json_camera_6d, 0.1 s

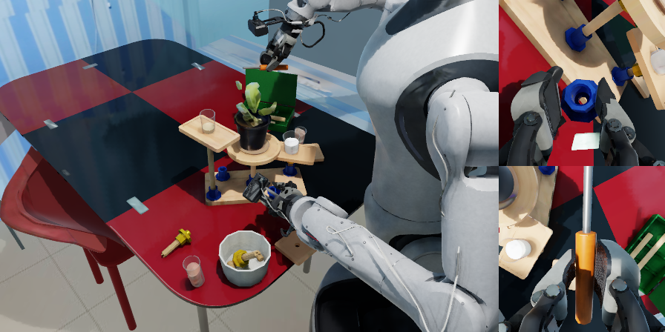R 55 -293 1213, -49 77 41, -32 -60 74, 17. L 61 68 1102, -40 -23 89, 54 -84 2, 28. Camera 851, 0 -78 -63
{"right": {"position": [0.055, -0.293, 1.213], "rotation": [-0.811, -0.233, -0.537, -0.315, -0.600, 0.735], "gripper": 0.017}, "left": {"position": [0.061, 0.068, 1.102], "rotation": [-0.739, -0.493, -0.458, 0.544, -0.839, 0.024], "gripper": 0.028}}

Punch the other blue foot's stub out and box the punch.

{"right": {"position": [0.066, -0.285, 1.286], "rotation": [-0.865, -0.250, -0.435, -0.181, -0.653, 0.736], "gripper": 0.000}, "left": {"position": [0.073, 0.057, 1.129], "rotation": [-0.605, -0.687, -0.401, 0.712, -0.693, 0.112], "gripper": 0.000}}
